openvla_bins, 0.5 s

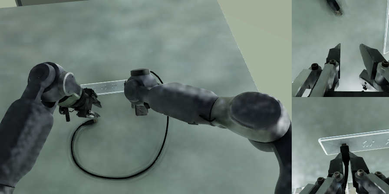R -41 -55 1110, -10 -11 99, -99 11 -9, 13. L -160 49 958, 25 29 92, 13 -95 27, 30. Camera 898, 0 -58 -81

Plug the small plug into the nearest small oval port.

127 131 132 128 128 128 0 128 128 128 128 128 128 88
